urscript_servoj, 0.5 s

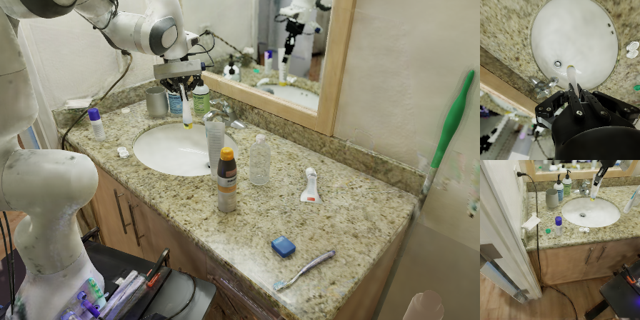R joints 22 6 -20 -121 6 142 -30, 623 28 178, 25 4 -97, -44 89 -8, 14. Camera -312 -538 650, 77 30 -56, 36 -93 0
servoj([0.3767, 0.1074, -0.3422, -2.1175, 0.0989, 2.4815, -0.5197])
rq_move(215)

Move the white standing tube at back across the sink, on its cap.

servoj([0.4478, 0.1315, -0.2824, -2.1036, 0.0515, 2.5132, -0.3756])
rq_move(253)
